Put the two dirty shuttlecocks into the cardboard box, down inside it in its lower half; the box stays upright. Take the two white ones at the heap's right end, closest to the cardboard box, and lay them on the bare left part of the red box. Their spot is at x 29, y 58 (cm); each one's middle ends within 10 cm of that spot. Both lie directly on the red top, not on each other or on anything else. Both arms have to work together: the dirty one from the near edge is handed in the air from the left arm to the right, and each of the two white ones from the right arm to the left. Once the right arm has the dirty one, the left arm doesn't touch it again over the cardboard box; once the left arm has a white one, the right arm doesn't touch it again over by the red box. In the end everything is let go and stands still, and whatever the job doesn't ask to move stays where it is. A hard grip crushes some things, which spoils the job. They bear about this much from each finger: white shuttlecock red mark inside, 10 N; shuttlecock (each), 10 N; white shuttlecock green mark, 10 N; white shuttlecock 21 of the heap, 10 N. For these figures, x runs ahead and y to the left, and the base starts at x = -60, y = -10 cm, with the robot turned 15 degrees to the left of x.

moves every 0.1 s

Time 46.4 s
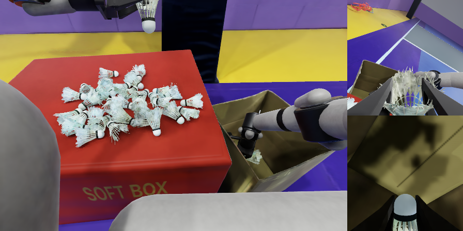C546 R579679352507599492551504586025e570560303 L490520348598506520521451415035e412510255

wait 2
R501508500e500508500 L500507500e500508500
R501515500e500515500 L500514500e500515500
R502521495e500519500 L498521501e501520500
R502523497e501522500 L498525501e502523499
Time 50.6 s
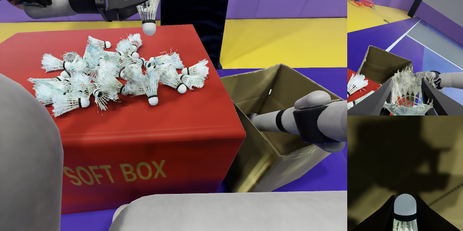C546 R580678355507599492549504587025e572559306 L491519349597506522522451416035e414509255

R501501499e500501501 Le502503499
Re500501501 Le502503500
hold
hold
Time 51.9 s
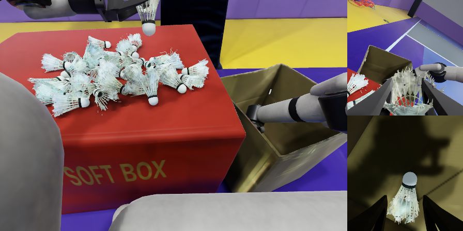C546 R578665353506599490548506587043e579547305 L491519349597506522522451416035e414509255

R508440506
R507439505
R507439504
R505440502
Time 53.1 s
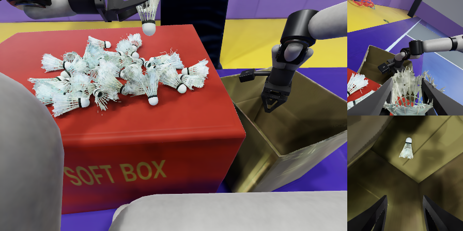C546 R579594354506599491549505587043e586499286 L491519349597506522522451416035e414509255

R502443500501500500500
R500448500502501505500
R498453500503502509500
R495460499505503515500
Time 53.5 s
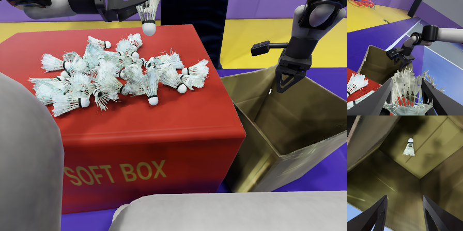C546 R578575353497600493550507586043e587491277 L491519349597506522522451416035e414509255

R491464499506504519500
R491468497506505522500
R491470497506504523500
R490471497506504523500
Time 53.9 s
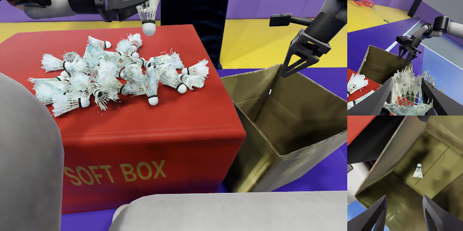C546 R574562352467594501552517584043e594490267 L491519349597506522522451416035e414509255

R490471497506504523500
R490470497506504523500
R491470497505504523500
R487474496505504523500
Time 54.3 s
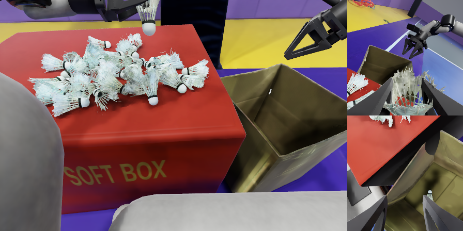C546 R569549351438578511550528582043e600491259 L491519349597506522522451416035e414509255

R484476496506504523500
R474481495506504523500
R468485494506505523500
R456491491506504522500
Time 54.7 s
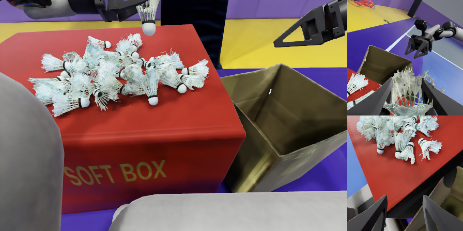C546 R556541349417552520543537582043e604494253 L491519349597506522522451416034e414509255

R451494490506505522500
R448497489505504522500
R449498489505504522500
R448497490505505523500
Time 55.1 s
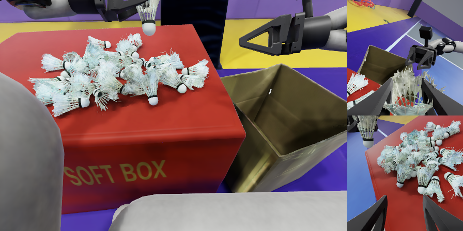C546 R533539344406521528534543583043e607498251 L491519349597506522522451416034e414509255

R447498489504505523500
R447498489504504522500
R445498489505503522500
R449499489504502520500
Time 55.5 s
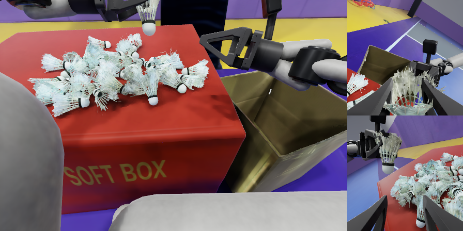C546 R512536340407488534525546585043e607502261 L491519349597506522522451416034e414509255

R456502490502502517500
R470502493501502511500
R478502493501500507500
R489501496501500504500
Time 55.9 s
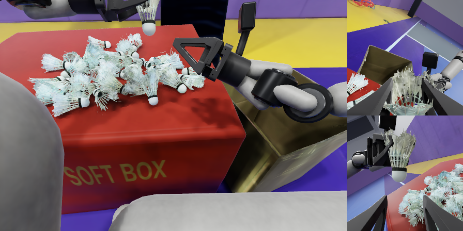C546 R501536337411473537521549585043e605507273 L491519349597506522522451416034e414509255

R496501498
hold
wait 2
R492494500498498498500
R485488502495497496500
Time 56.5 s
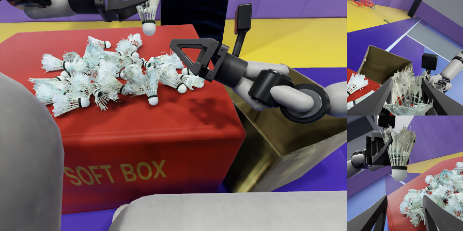C546 R499536338410475537520551584043e605508274 L491519349597506522522451416034e414509255

R479485503495497497500
R479488503497498498500
R484495501497498499500
R488497503
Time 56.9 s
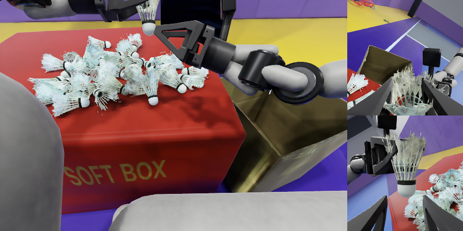C546 R492531339409479536519554582043e602505276 L491519349597506522522451416034e414509255

R489498504
R489499504
R491499504
R492498504
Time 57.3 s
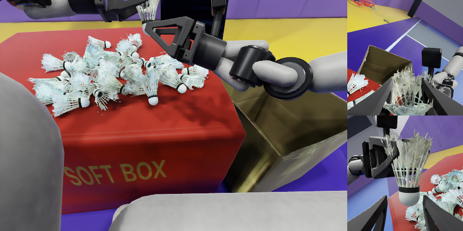C546 R488530339409479535519554582044e600506280 L491519349597506522522451416034e414509255

R493499504e500508508
R493499504e500509508
R495502502
R495502500
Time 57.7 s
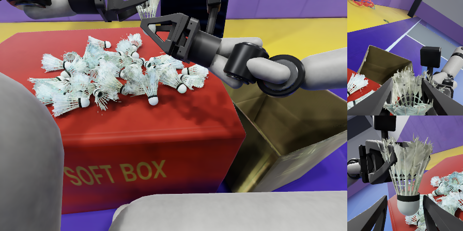C546 R487530341409479536519555582044e600508282 L491519349597506522522451416034e414509255

R496501501
R498501501
hold
hold
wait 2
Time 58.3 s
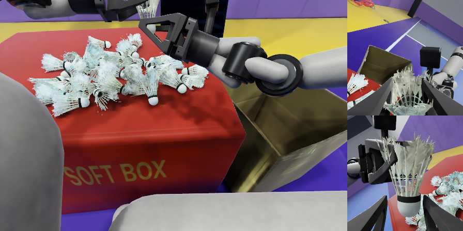C546 R486530341409479535519555582044e600508282 L491519349597506522522451416034e414509255

hold
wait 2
R500501501
R500502501
R500502501
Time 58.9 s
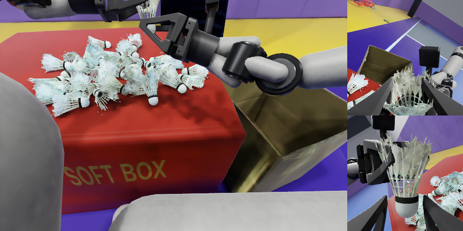C546 R486530341409479536519554582044e600508283 L491519349597506522522451416034e414509255

R500502501
hold
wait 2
R499501499
hold
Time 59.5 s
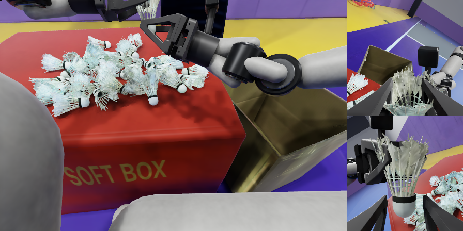C546 R486530342409479536520555581044e600508283 L491519349597506522522451416034e414509255

R499500499500500500474
R499500499500500500474
R499500499500500500487
hold
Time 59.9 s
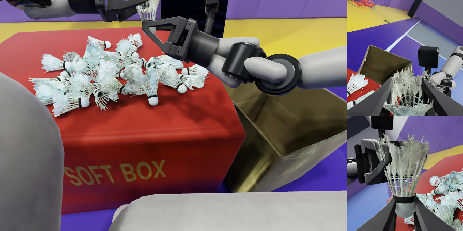C546 R486530342409479536520555582020e599508283 L491519349597506522522451416034e414509255

hold
hold
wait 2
L500500500500500500521
L499500500500500500521
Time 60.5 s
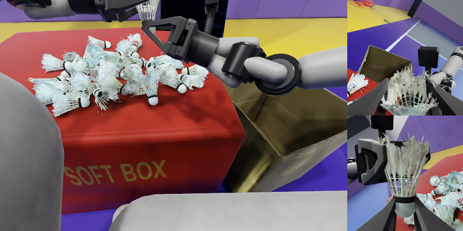C546 R486530342409479536520555582020e599508283 L491519349597506522522451416048e414509254

L491500498500500500511
R501501500500500499500 L484499496
R507503501500499495500 L477502496500499497500
R513504503500498492500 L472505498500498494500
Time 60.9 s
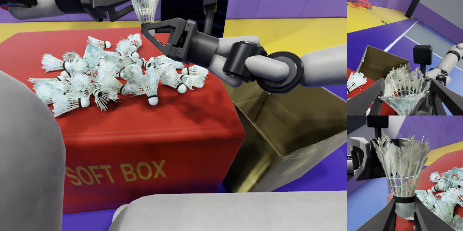C546 R486532341407484534520554582020e600507281 L486518347598503521519451415054e414507251

R525504507500497487500e512490474 L474510499499497488500
R533505509499496483500e512488470 L479513500499496484500
R541506511500496479500 L488517501499496480500
R543507511500495477500 L495517500500497478500
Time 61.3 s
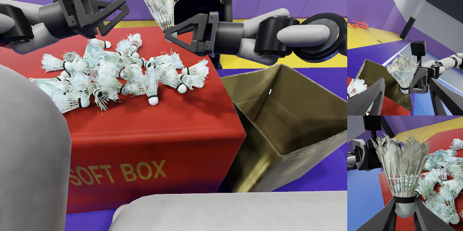C546 R499535344404510527528550582020e603501271 L478522347594479526512449415054e414508248

R543505511500494477500 L498517500499498480500
R541506509499494477500 L499514501499498483500
R541507509499494477500 L500509500500499488500
R540507509499494478500 L500508500500499492500
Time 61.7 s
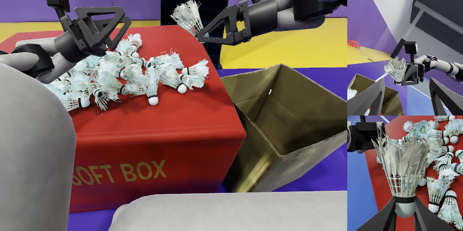C546 R517539349411542518536540584020e602496266 L477527347588461528503447415054e413512251

R539507509499494478500 L500504501500499495500
R536508506498493477500 L501503500
R537507507498493477500
R537507508498493477500 L501502500
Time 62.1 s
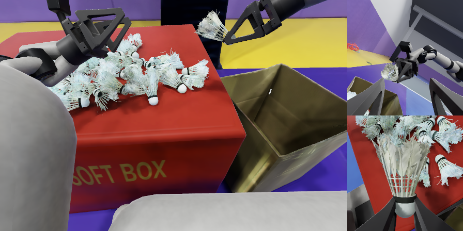C546 R533542352429569509539529587020e598492268 L477527347586458528503447415054e413513251

R537508508498493477500 L501502499
R537508507498493477500 L501502500
R537508507498493477500
R538509507498494477500
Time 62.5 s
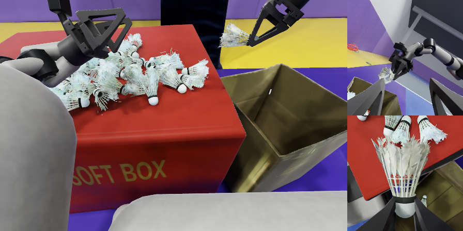C546 R549545356455589502538516591020e592489271 L477527347586458528502447415054e413513252

R538510507497494477500
R539509507497494477500
R537511507498494478500
R535512507498493480500
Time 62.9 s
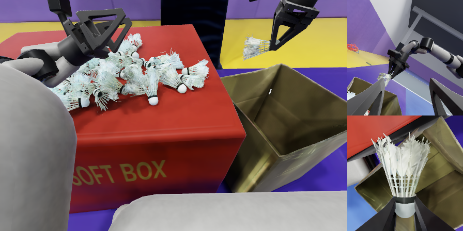C546 R566550360487599498535507594020e587488275 L477527347586458528502447415054e413513252

R531522505498494485500
R528531504499496488500
R524544502499498493500
R520555500499499497500
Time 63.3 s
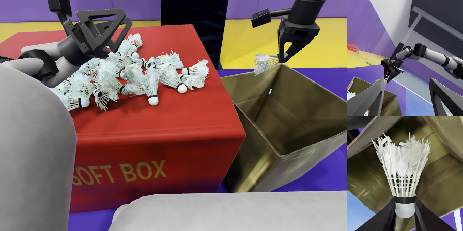C546 R576562362502600498531502595020e587491278 L477527347586458528502447415054e413513252

R514561498
R512561497
R506561497
R503563496
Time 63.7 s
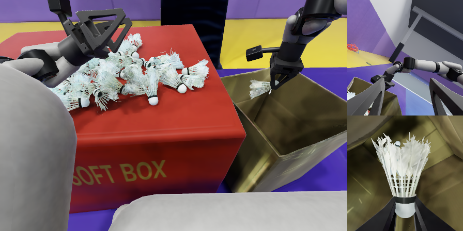C546 R581585363503600498531501595020e591499284 L477527347586458528502447415054e413513252

R501564496
R499564496
R498563498
R499564497
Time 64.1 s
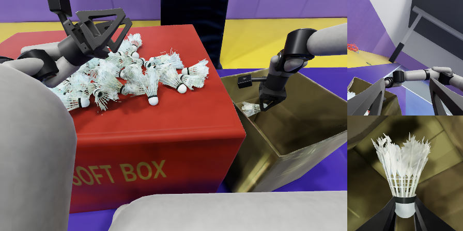C546 R581610363503600498531501595020e591511292 L477527347586458528502447415054e413513252

R498564497
R497564497
R498562498
R497562498
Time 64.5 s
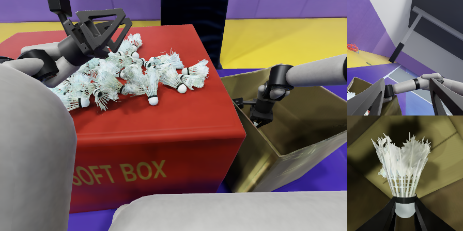C546 R581634362503600497531502595020e589526299 L477527347586458528502447415054e413513252

R498562498
R497563497
R496559497
R495555496
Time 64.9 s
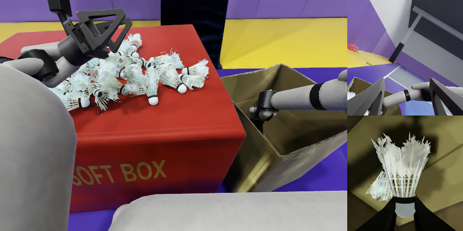C546 R582657362503600497531502595020e584542304 L477527347586458528502447415054e413513252

R495546497
R496539497
R497529499
R497523498
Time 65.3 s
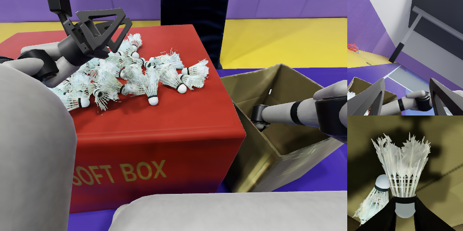C546 R581670362503600497531502595020e578554305 L477527347586458528502447415054e413513252

R497516499
R497511498
R498506498
R499503499
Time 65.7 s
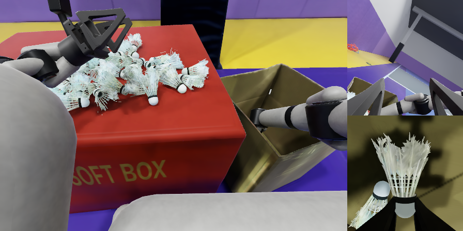C546 R581674362503600497531502595020e576557305 L477527347586458528502447415054e413513252

hold
hold
R499502499
R499502499
R499501499
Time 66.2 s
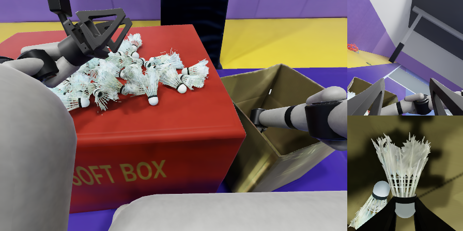C546 R581674362503600497531502595020e576557305 L477527347586458528502447415054e413513252

hold
hold
R501500500500500500524
R501500500500500500524
R500491500500500500513
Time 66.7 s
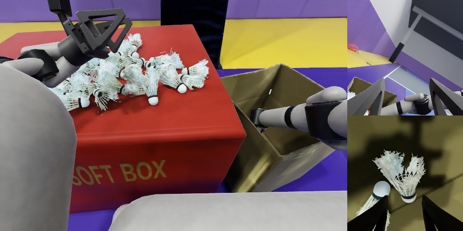C546 R580674362502600496530503595042e576556305 L477527347586458528502447415054e413513252

R499482500
R504465503
R510454504
R511444505
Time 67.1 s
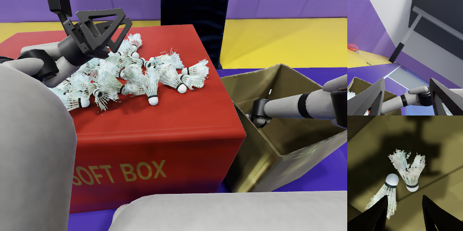C546 R578660361501600495529504596042e583545304 L477527347586458528502447415054e413513252

R509440505
R508439504
R508439503
R507440502
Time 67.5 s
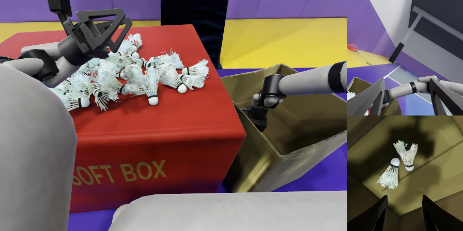C546 R579637362501600496529503596042e588527300 L477527347586458528502447415054e413513252

R506440502
R506440502
R505440502
R505440501
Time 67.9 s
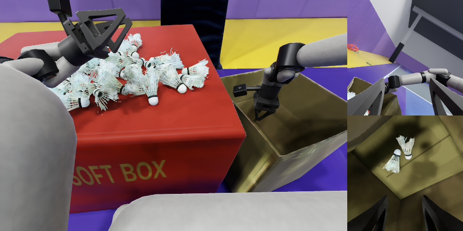C546 R579613362501600496529503596042e589511293 L477527347586458528502447415054e413513252

R505441500
R504441500
R504441500
R503443499501503501500
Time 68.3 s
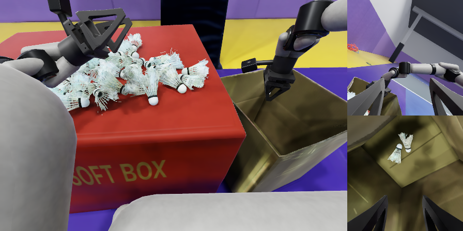C546 R579589363501600496529503596042e589499285 L477527347586458528502447415054e413513252

R502445498502505502500
R499450494504509505500
R495452491507511507500
R493456488509514510500
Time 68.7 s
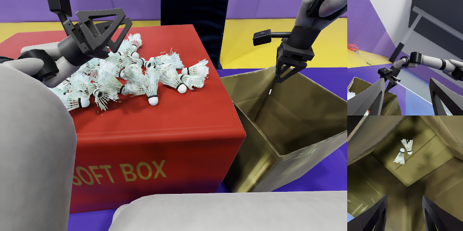C546 R577570359492600502540501592042e590492275 L477527347586458528502447415054e413513252

R494459487510517512500
R493462487510518513500
R492463486510517512500
R483471488508514510500
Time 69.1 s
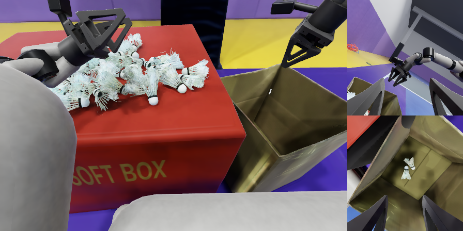C546 R573555354476595518560500580042e595488263 L477527347586458528502447415054e413513252

R475478490507512508500
R463491492504507504500
R454501492501503502500
R448506494
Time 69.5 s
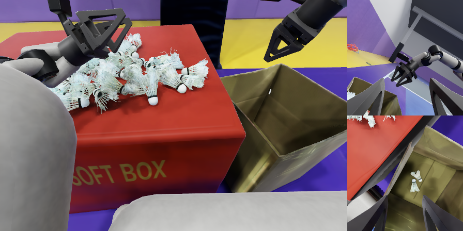C546 R557551351471592526567500574042e594487261 L477527347586458528502447415054e413513252

R443509494
R444510495
R445513495
R452517501
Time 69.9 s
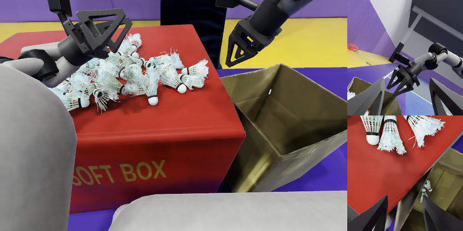C546 R534554349472592526567500574042e587485269 L477527347586458528502447415054e413513252

R457520506
R469521512
R477521515
R487517513
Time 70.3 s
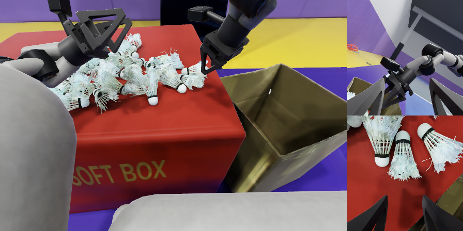C546 R523562354472593525567500574042e580487279 L477527347586458528502447415054e413513252

R492513508
R497506505
R499502503
hold
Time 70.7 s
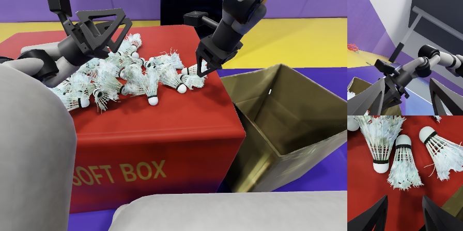C546 R521564355472593524567501574042e579488282 L477527347586458528502447415054e413513252

hold
hold
hold
hold
hold
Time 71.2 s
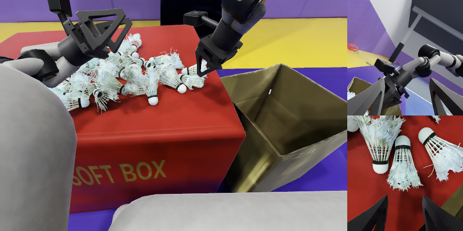C546 R521564355472593525567500574042e579488282 L477527347586458528502447415054e413513252

hold
R499503501
R497506502501500499500
R496508502
R496508501
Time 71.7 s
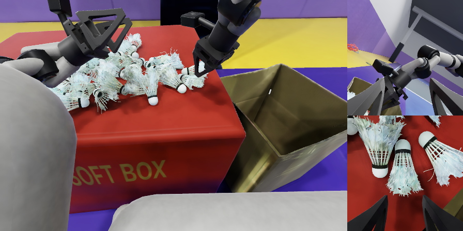C546 R520565356473593526567498575042e578489283 L477527347586458528502447415054e413513252

R497509501
R498509502
R498508501
R499508501
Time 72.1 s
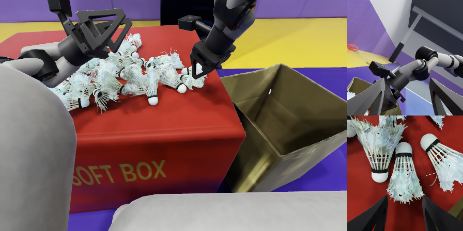C546 R518567357473592526567498575042e577490285 L477527347586458528502447415054e413513252

R499509501
R499510501500499499500
R499510501
R499510502
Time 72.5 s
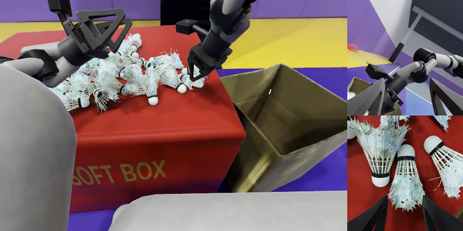C546 R517570357472592526566499575042e576491286 L477527347586458528502447415054e413513252

R500510503
R501509502
R500508502
R500509502
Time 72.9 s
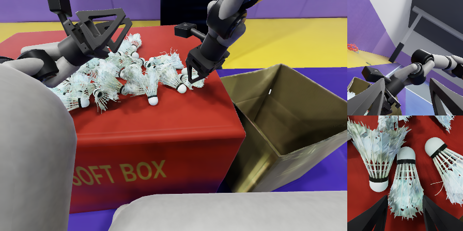C546 R516572358472592526566499575042e576492288 L477527347586458528502447415054e413513252

R500511502
R501511501
R501510502
R501507502
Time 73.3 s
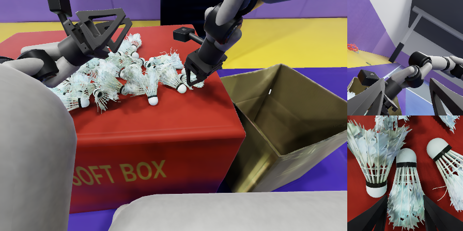C546 R515575359472593526566499575042e575493290 L477527347586458528502447415054e413513252

R501508501
R501509502
R501510502
R501508501
